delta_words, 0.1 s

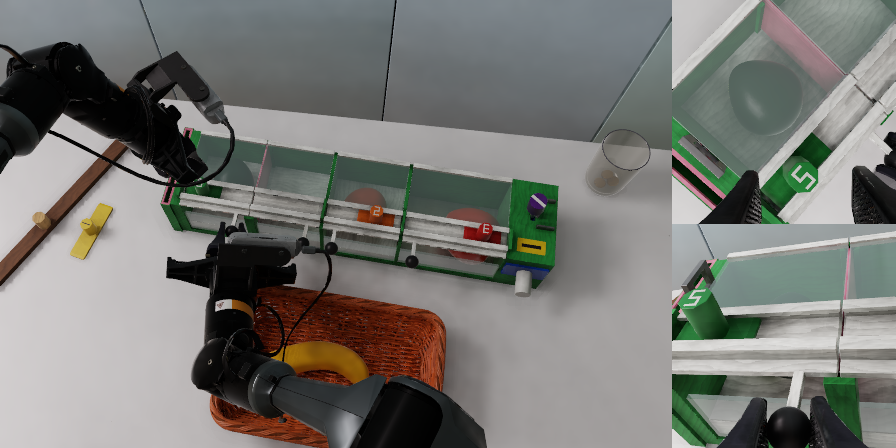R -142 847 370, -13 39 91, 97 24 3, 18. L -189 765 439, 38 92 8, 57 -17 -80, 35. Camera 939, 0 91 41, 100 0 0

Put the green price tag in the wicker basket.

R up 9 away 1 tipaway 0 close 7 L right 2 down 7 close 4
